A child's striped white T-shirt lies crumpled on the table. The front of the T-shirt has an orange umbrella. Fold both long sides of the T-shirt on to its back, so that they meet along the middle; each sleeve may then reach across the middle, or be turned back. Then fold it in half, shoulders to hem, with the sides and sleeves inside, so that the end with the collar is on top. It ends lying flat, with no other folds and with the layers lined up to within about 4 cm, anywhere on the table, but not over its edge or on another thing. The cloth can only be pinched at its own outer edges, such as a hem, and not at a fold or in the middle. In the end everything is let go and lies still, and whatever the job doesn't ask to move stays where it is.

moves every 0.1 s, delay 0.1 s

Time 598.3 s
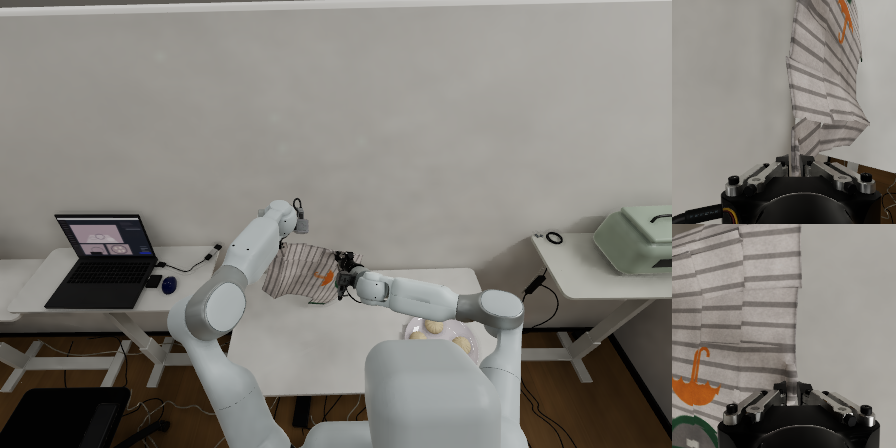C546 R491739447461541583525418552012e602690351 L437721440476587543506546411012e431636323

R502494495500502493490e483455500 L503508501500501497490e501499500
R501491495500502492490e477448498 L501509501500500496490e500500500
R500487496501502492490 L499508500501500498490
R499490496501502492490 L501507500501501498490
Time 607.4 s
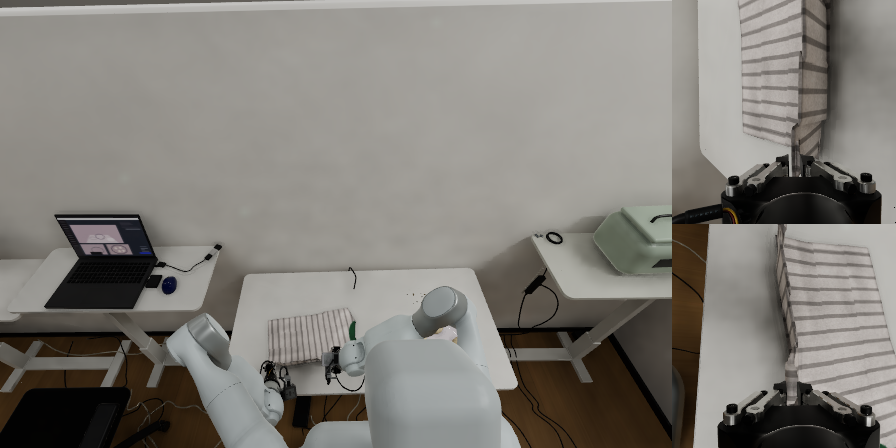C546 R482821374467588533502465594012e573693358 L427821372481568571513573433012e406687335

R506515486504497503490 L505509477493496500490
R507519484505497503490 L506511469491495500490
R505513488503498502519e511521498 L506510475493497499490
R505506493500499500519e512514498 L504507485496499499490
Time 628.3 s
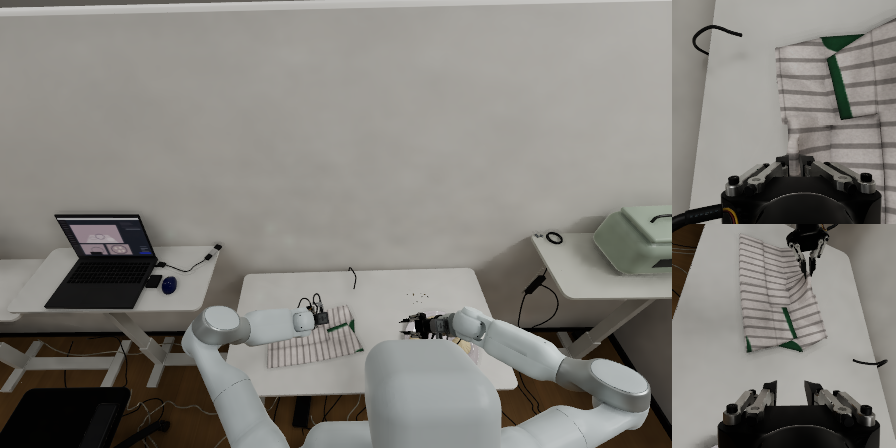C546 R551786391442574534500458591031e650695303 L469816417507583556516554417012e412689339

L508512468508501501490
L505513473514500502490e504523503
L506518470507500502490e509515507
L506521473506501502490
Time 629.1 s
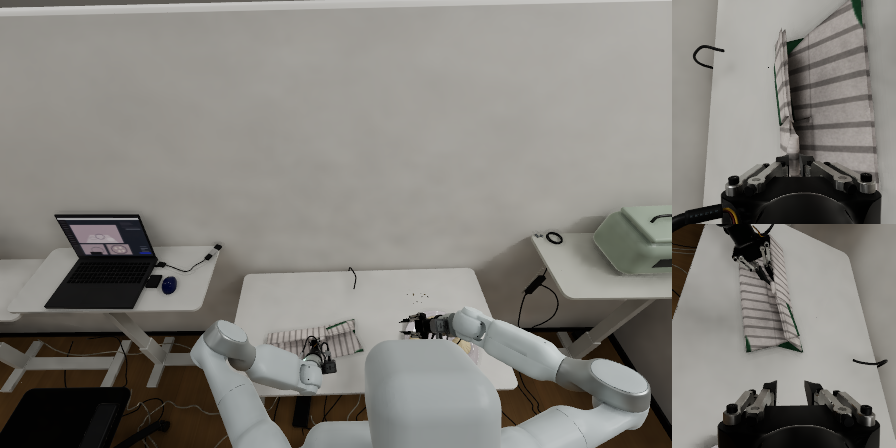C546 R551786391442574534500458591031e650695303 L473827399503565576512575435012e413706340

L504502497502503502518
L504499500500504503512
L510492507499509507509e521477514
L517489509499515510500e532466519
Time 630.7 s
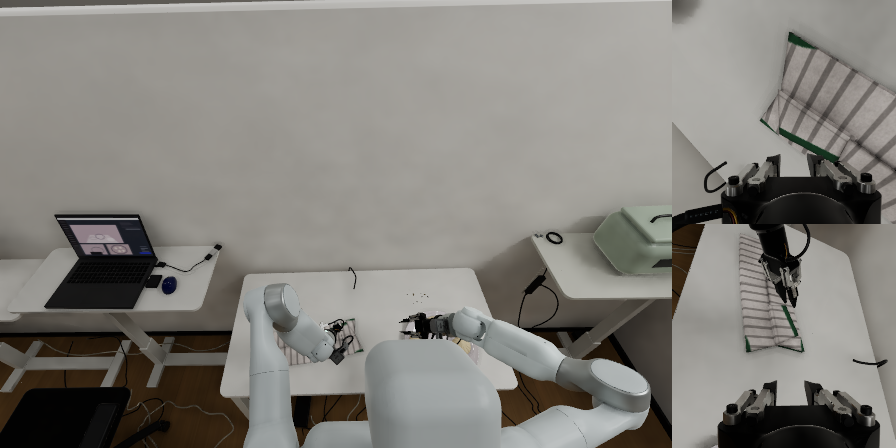C546 R551786391442574534500458591031e650695303 L493819408518577561430553453030e452675353

L516504514500516511500e514501501
L515506514500516512500e507506502
L516509512499515511500
L519510512499516511500
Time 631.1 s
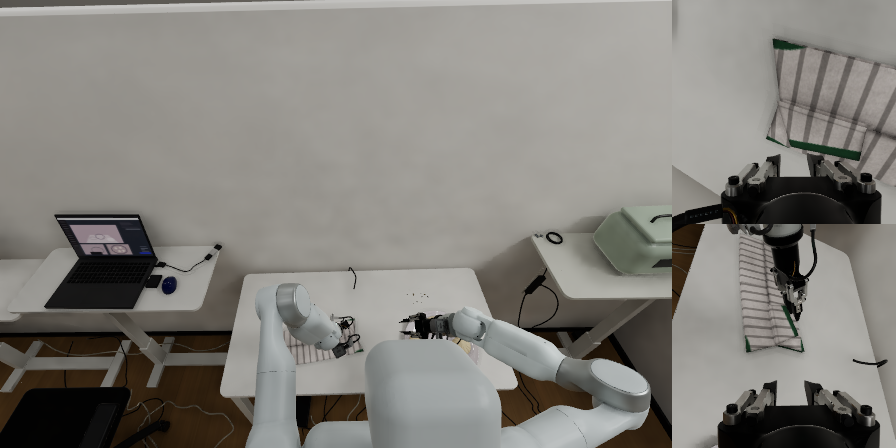C546 R551786391442574534500458591031e650695303 L499822413519582554413539471030e458675354

L516510512499515510500e505513503
L513508511499511508500e497514503
L512506508500508506500
L508503505500505503500
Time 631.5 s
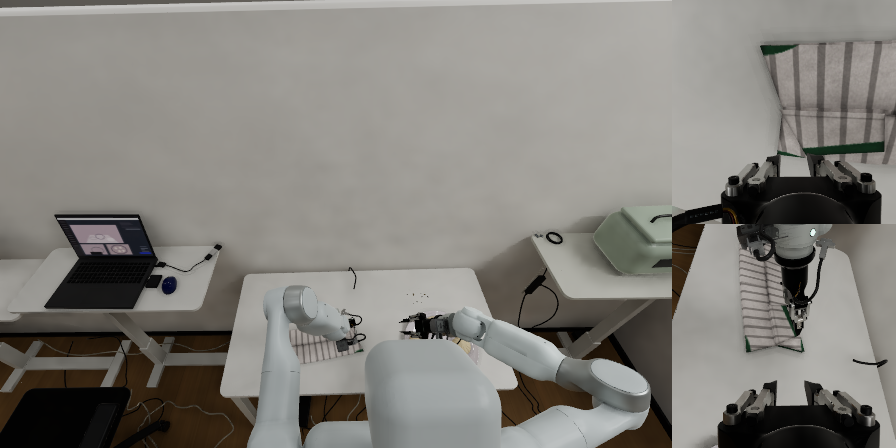C546 R551786391442574534500458591031e650695303 L504826416517585549404526488030e462679355

L507503504500505503500e491510502
L506503505500505504500e487512502
L508504504499504503500
L508503504499505503500
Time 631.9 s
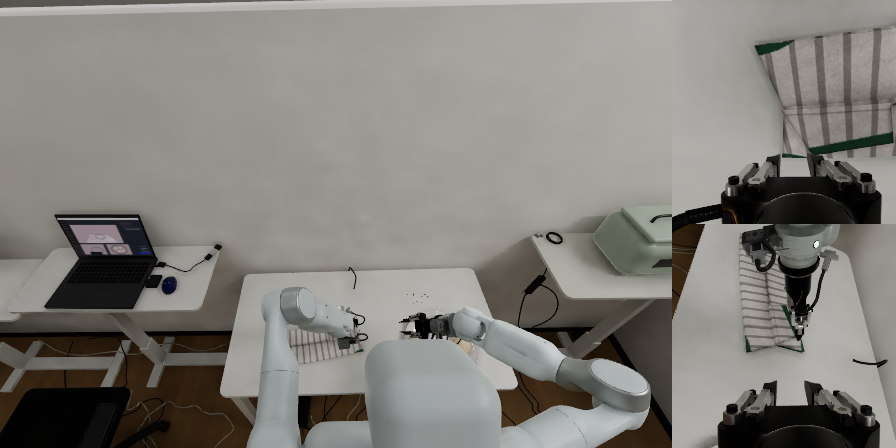C546 R551786391442574534500458591031e650695303 L506827418516587547402520495030e460683355

L507503505500506504500e494511501
L505504505500505504500e488514502
L505502502
L504500501
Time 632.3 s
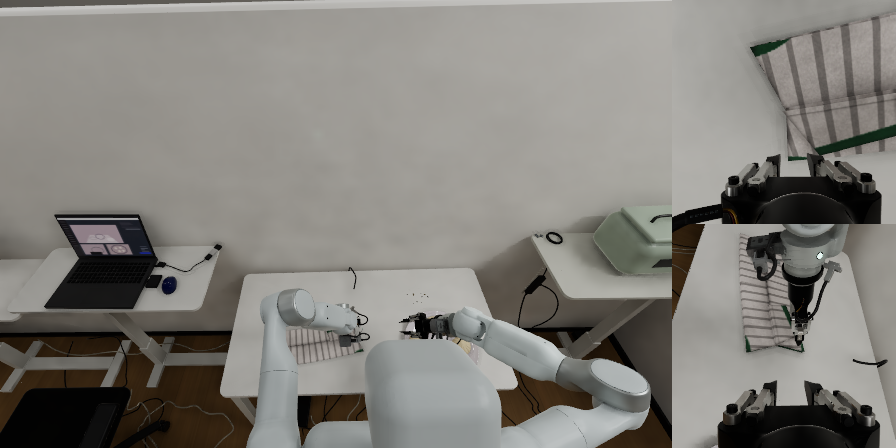C546 R551786391442574534500458591031e650695303 L508829419515588545401515502030e459686356

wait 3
L499502501
L499505501500498500500
L499505501e484515500
L500506501e479518500
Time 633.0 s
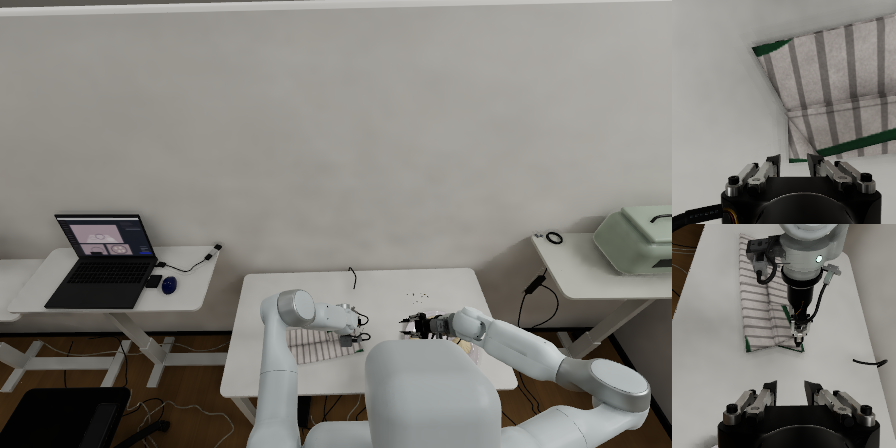C546 R551786391442574534500458591031e650695303 L508830419514588545401515501030e458688356

L501507500
L502506499
L501504500e486514499
L501504500e483517498
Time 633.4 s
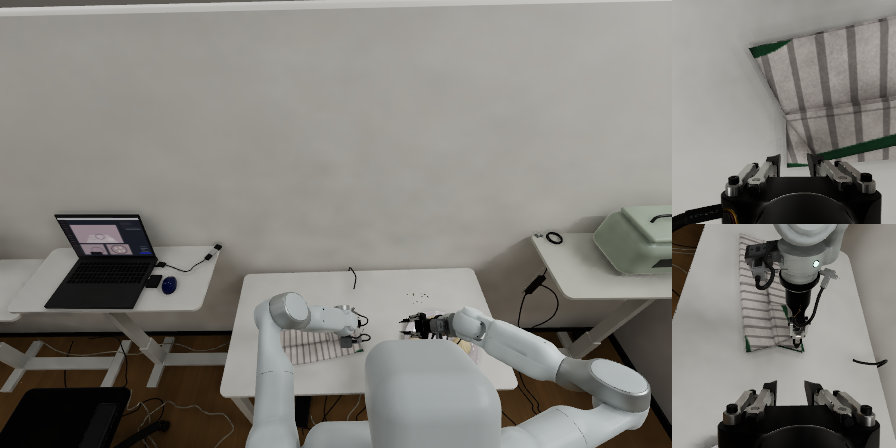C546 R551786391442574534500458591031e650695303 L508832419514588545401515501030e453693356

L501506498
L502505499
L501504500
L501504500e488515498
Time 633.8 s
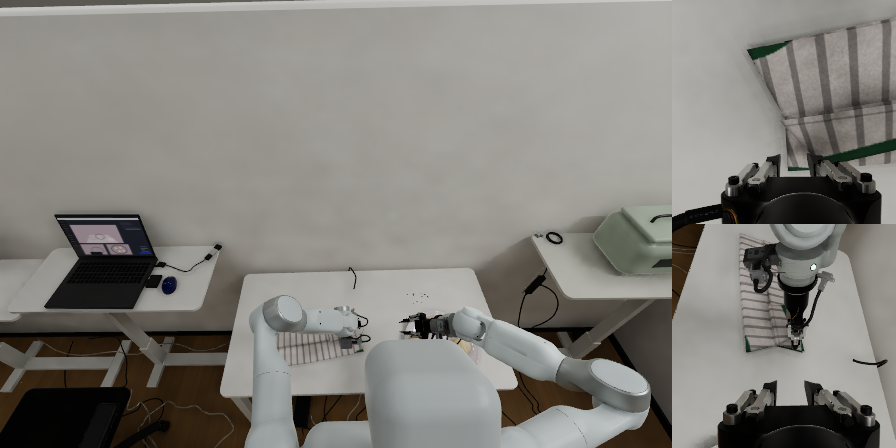C546 R551786391442574534500458591031e650695303 L508834419514588545401515500030e449698355

L501505499e486518497
L501507498
L500500500
L500500500500500500500
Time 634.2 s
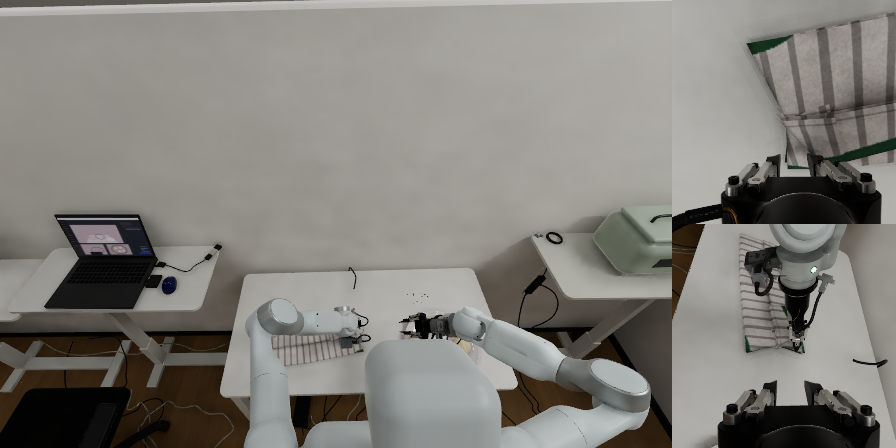C546 R551786391442574534500458591031e650695303 L509834421514588546401516500030e446702354

hold
hold
L501502496500500500487
L501502494499500500487
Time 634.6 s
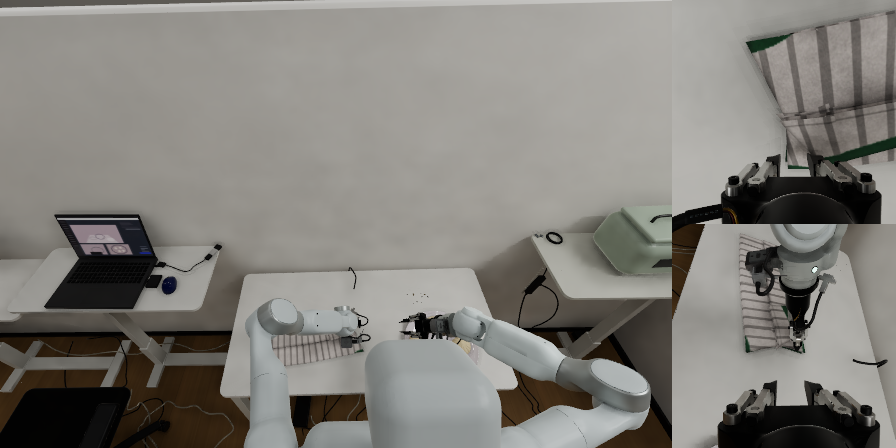C546 R551786391442574534500458591031e650695303 L509834421514587546401516500028e446702354

L501502495499501500473
L500501497499501500480e495505499
L500501498500500500489e495505499
L501500498500499500489
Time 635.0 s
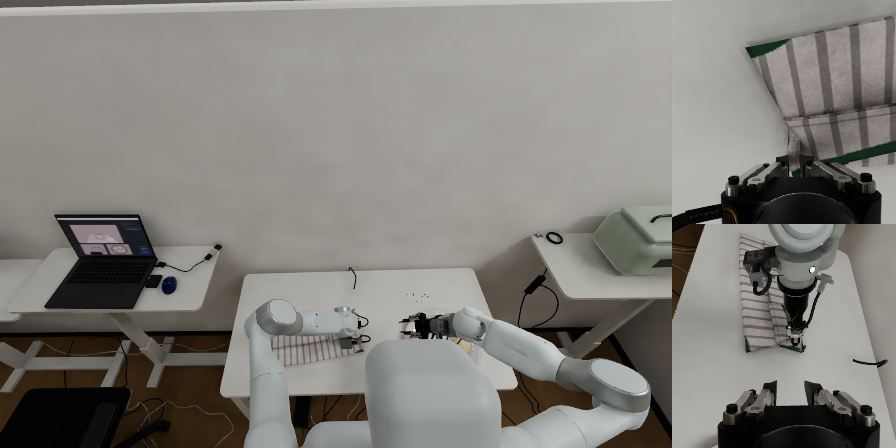C546 R551786391442574534500458591031e650695303 L508835420514588546401515501012e445702354

L502500498500500500489
hold
hold
hold
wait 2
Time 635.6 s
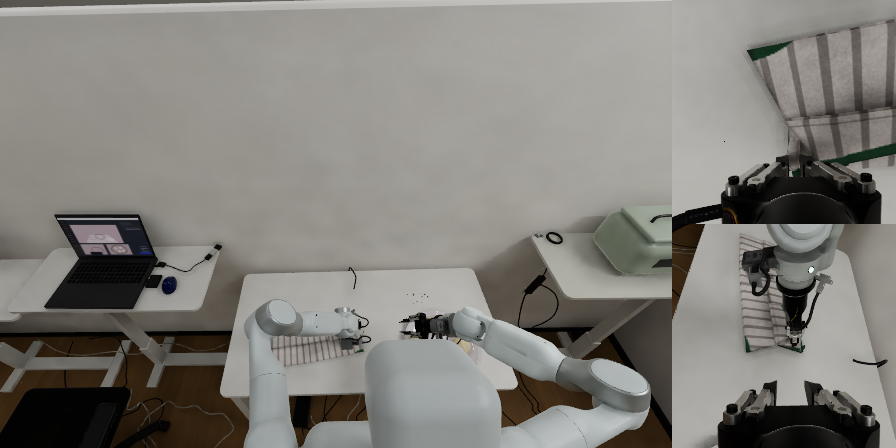C546 R551786391442574534500458591031e650695303 L509835419514588546401516501012e445703354

hold
hold
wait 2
L496486499501500502490
L493473497502500504490
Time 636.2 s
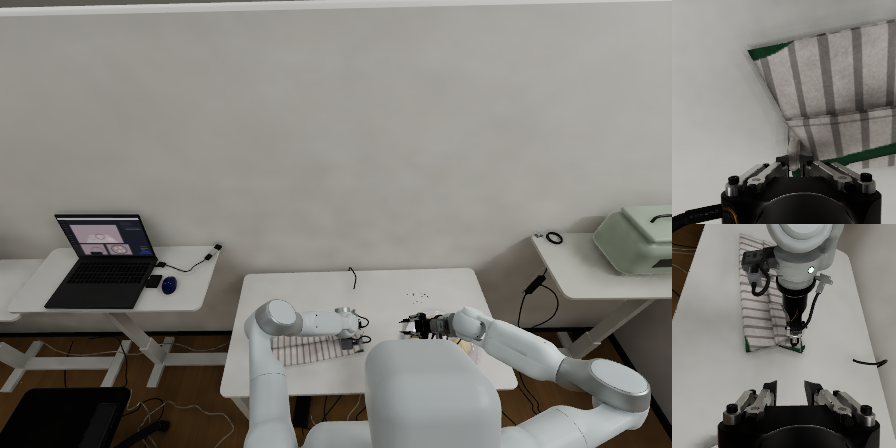C546 R551786391442574534500458591031e650695303 L509834419513588546401515501012e444702354

L491455498504499506490
L488447497504499508490e483471496
L483445497503500507490e474473492
L479449496502500504490
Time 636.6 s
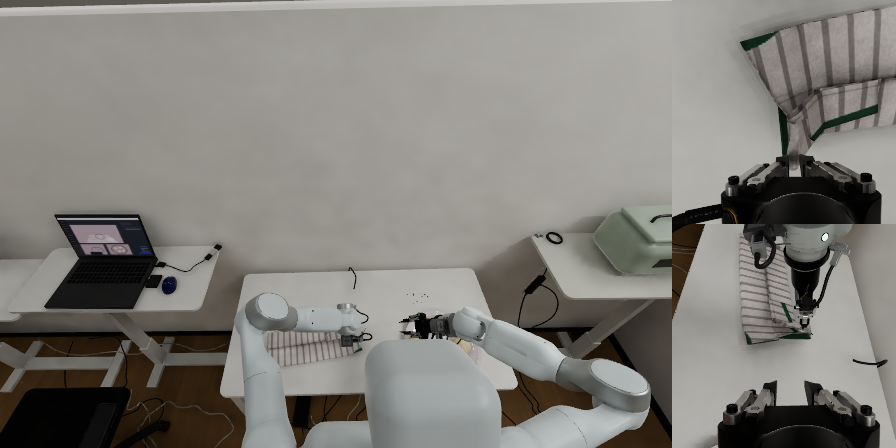C546 R551786391442574534500458591031e650695303 L503817418504587550400504500012e439691353

L470454495502500503490
L465457494502500503490
L463470494
L466480494e467488482
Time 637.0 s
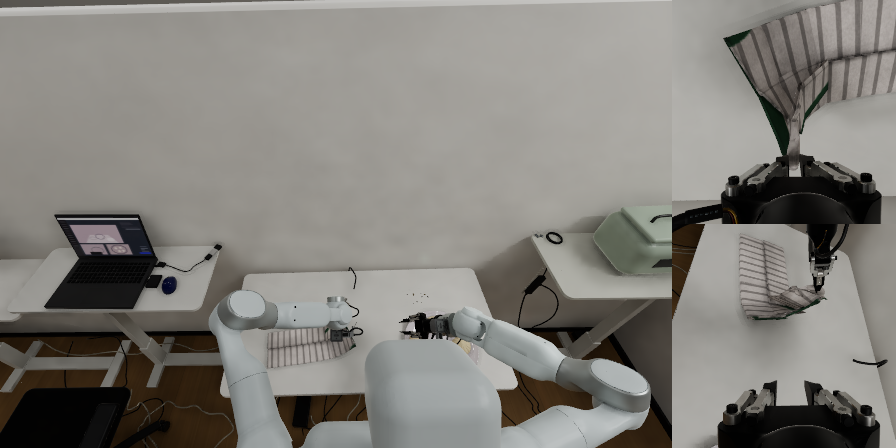C546 R551786391442574534500458591031e650695303 L490800416499585552400500499012e427680347

L466485494e467493481
L480490496
L480493497501500498490
L472495495501500497490
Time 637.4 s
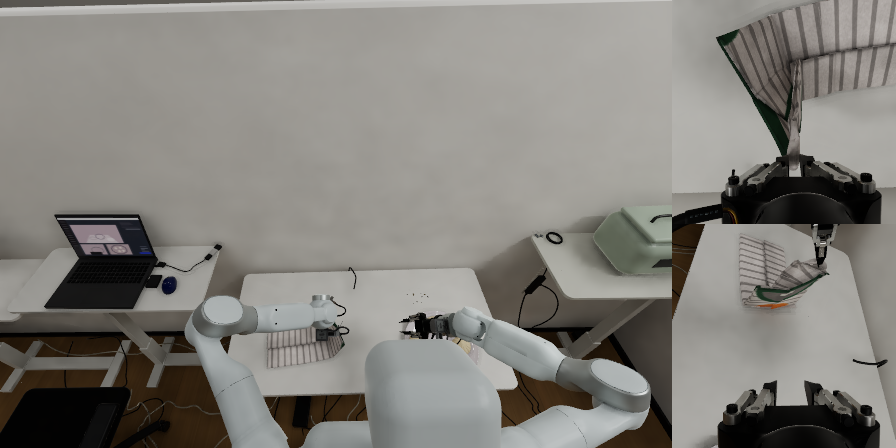C546 R551786391442574534500458591031e650695303 L479794414500585552400500499012e416676340

L461495494501499497490
L478496496
L478500496500499495490e473507478
L473502496501500491490e464512468
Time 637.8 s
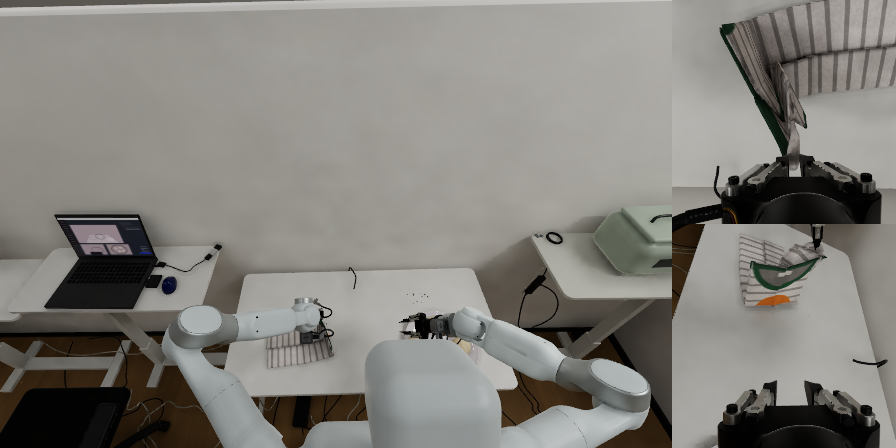C546 R551786391442574534500458591031e650695303 L468793412503584554400505499012e405676331

L461505494501499489490
L477504494500500494490
L476505495501499492490
L474505497503500486490
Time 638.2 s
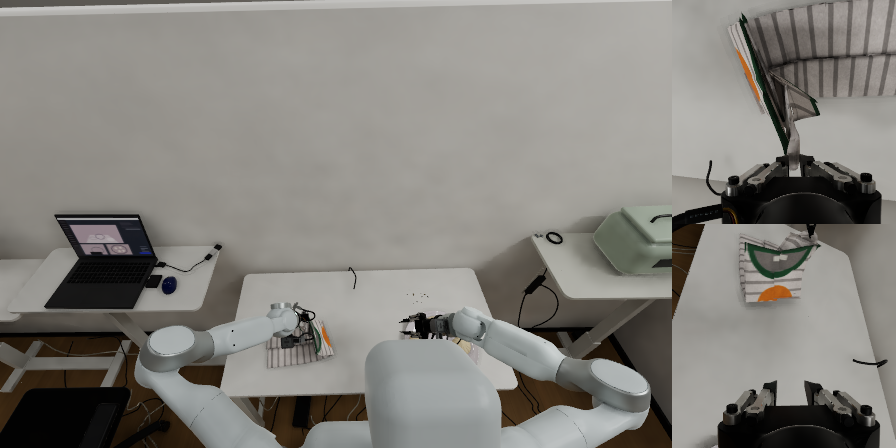C546 R551786391442574534500458591031e650695303 L458794410514582555401517500012e393680319

L470509496501498490490
L474511497501498489490
L477509498502500484490
L463516496502498483490
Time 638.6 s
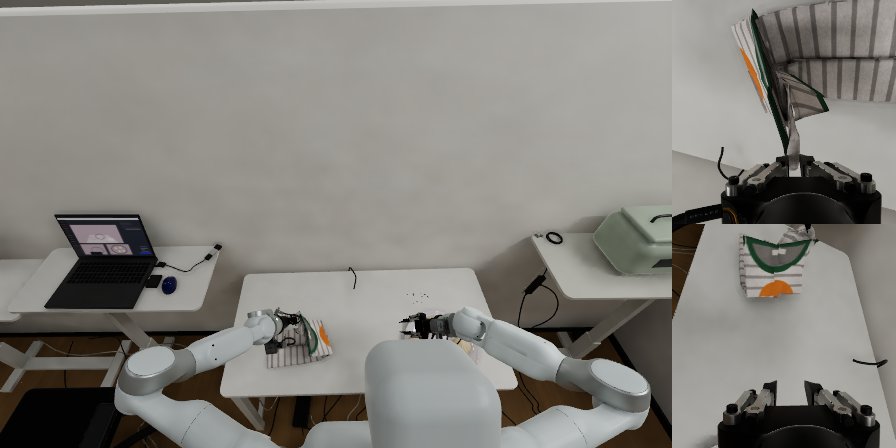C546 R551786391442574534500458591031e650695303 L450796409530576558407536501012e385685308

L464516496502498483490e487521475
L466518496502498483490e491521483
L467518498502498483490
L466523498502497483490
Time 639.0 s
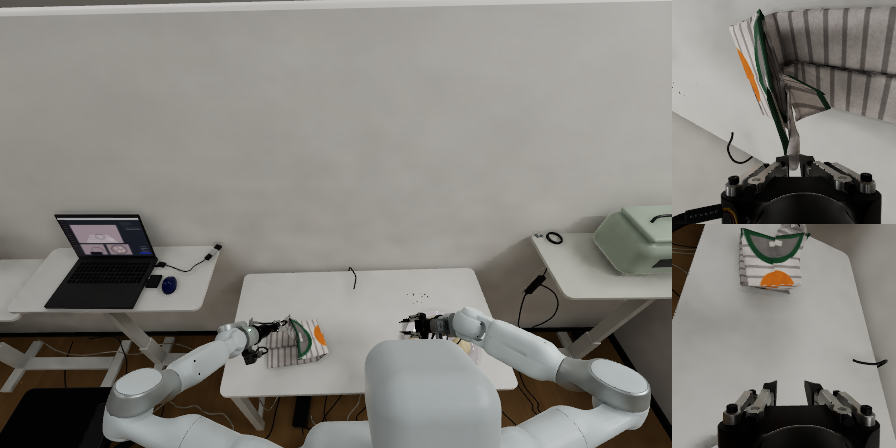C546 R551786391442574534500458591031e650695303 L440802406549563561420559503012e381693299

L464526498502496483490
L476521498501498491490
L478521499501498492490
L482518500503497487490
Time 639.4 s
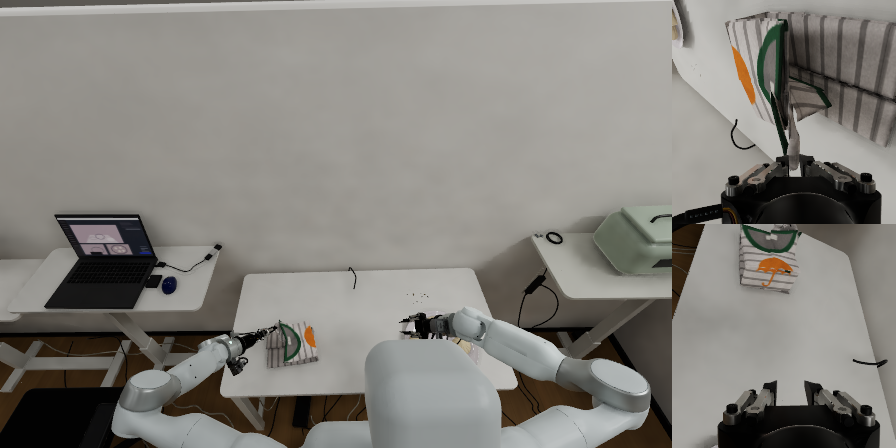C546 R551786391442574534500458591031e650695303 L430809405559550564434575503012e382700302

L480521497501497491490
L482519497500499497490
L486513501501500498490
L486513500
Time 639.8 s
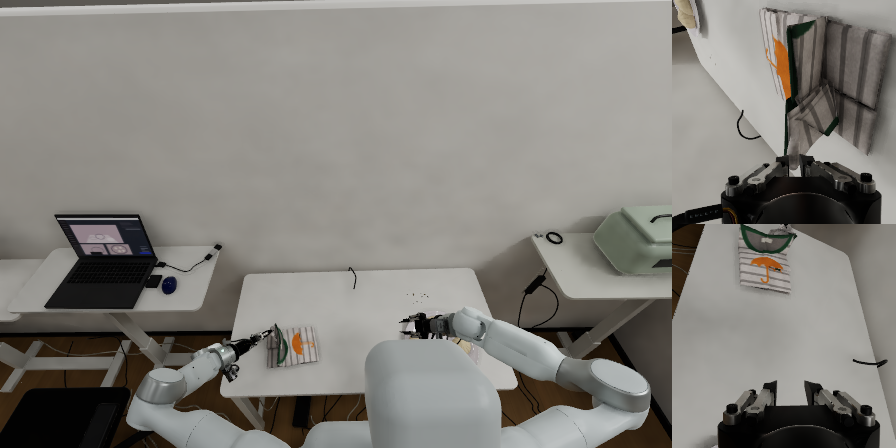C546 R551786391442574534500458591031e650695303 L425816404563541566443582503012e385708306

L488512500500500499490
L491508501
L492507501
L493505501
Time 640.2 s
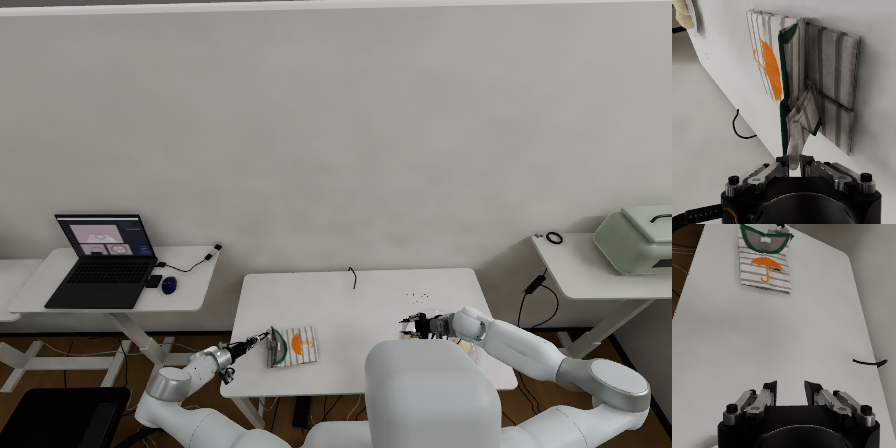C546 R551786391442574534500458591031e650695303 L421820403563540566444583504012e386712309

L494505501500500499490
L495505501
L494505501
L497502501e501507498
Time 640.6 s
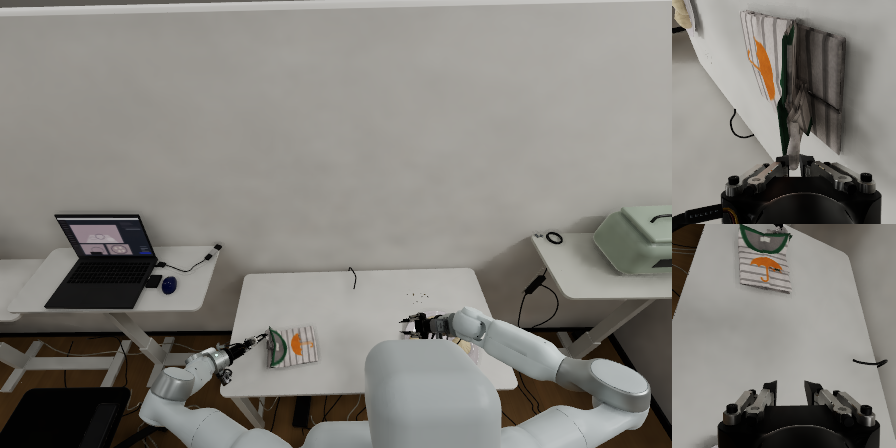C546 R551786391442574534500458591031e650695303 L418822403564539566445583503012e387714309

Le500505497
hold
hold
hold
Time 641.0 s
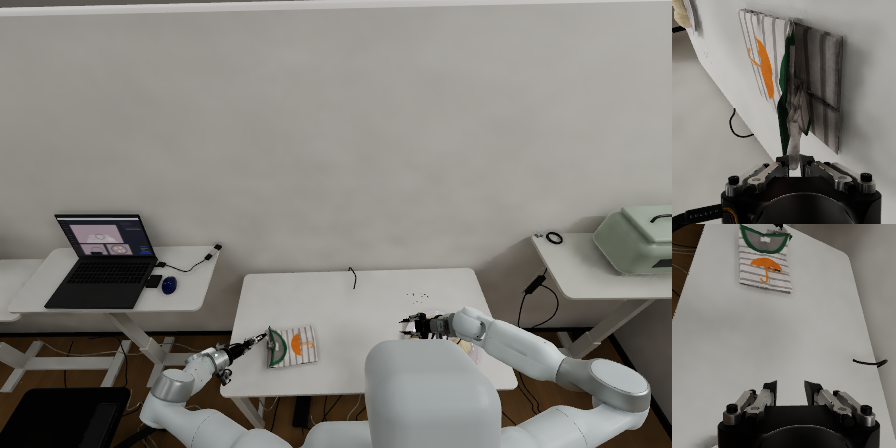C546 R551786391442574534500458591031e650695303 L418822403564539566445583504012e387715309

hold
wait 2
L500500499500500500514
L501500498
L501499499500500500517
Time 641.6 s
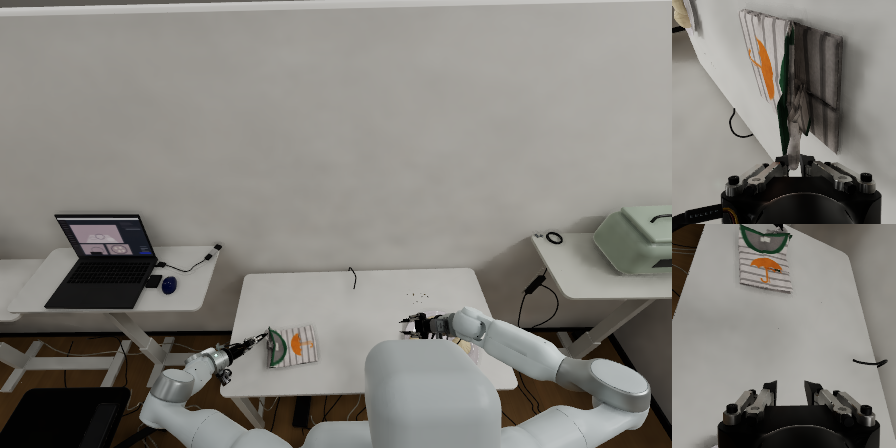C546 R551786391442574534500458591031e650695303 L418822403564539566445583503017e387715308

L502498499500500500509
L494486495496499507506
L488474490492499513500
L487460491491498514500
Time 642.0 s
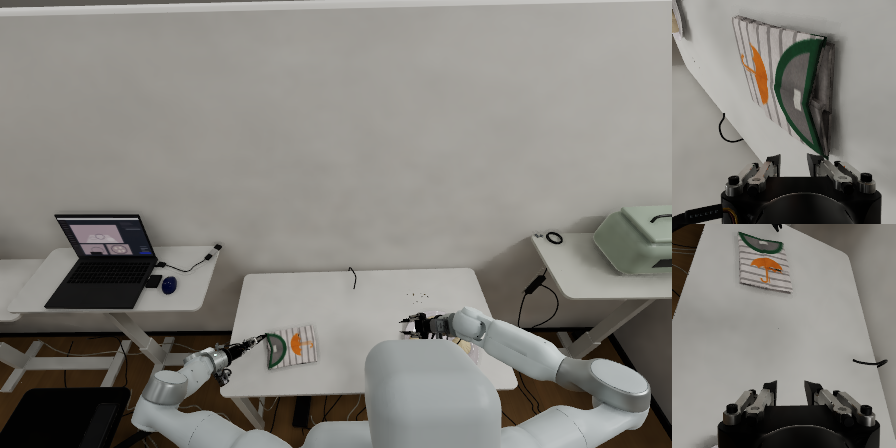C546 R551786391442574534500458591031e650695303 L415821400559548564438578498030e384709304

L493460491491499514500
L494459491492499514500
L493460492492499514500
L500473497496500507500
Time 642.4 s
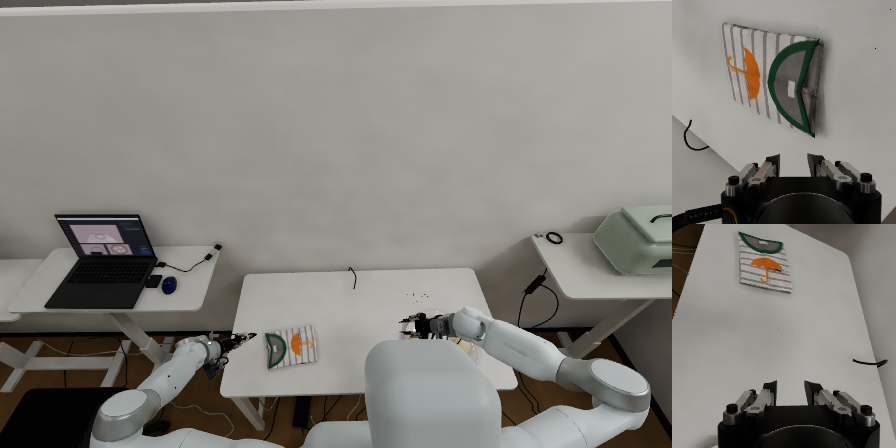C546 R551786391442574534500458591031e650695303 L406808394543571556422560484031e377695287

L507484504
L504498500
hold
hold
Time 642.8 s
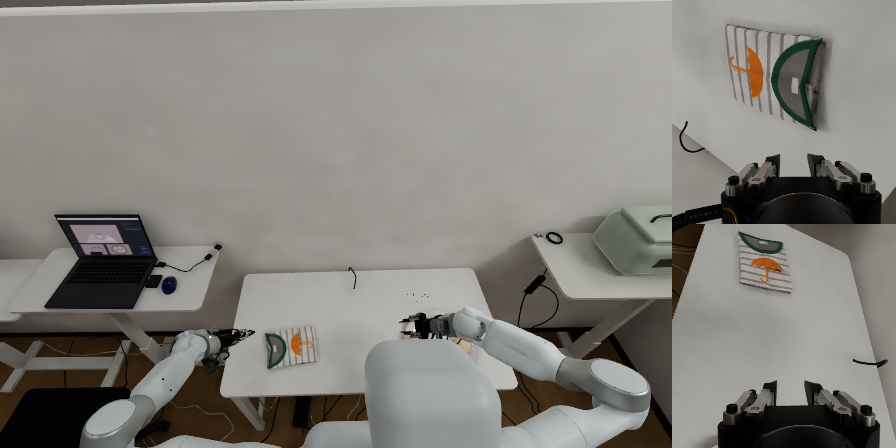C546 R551786391442574534500458591031e650695303 L407803395541573555420557483031e376693282

hold
hold
hold
hold
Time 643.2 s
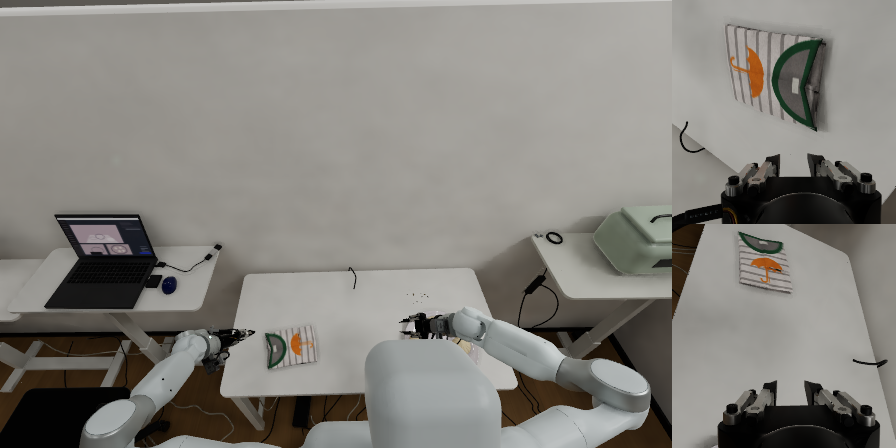C546 R551786391442574534500458591031e650695303 L407803395541573555420557484031e376693282

hold
hold
hold
hold
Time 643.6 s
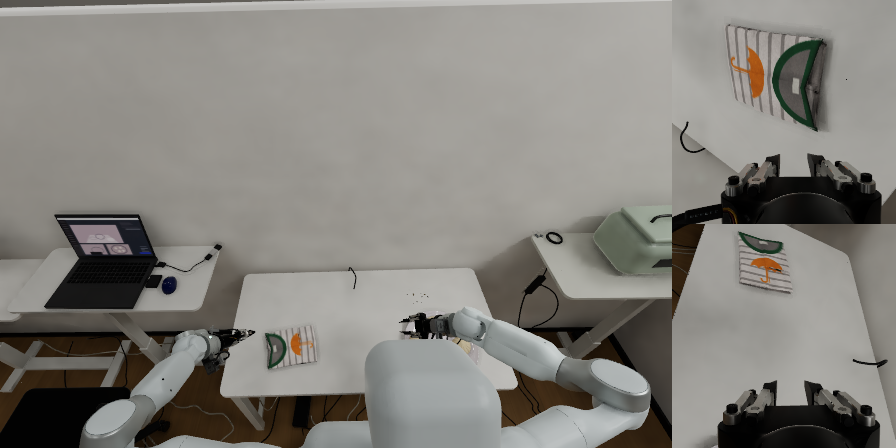C546 R551786391442574534500458591031e650695303 L407803395541573555420557484031e376693282

hold
hold
hold
hold
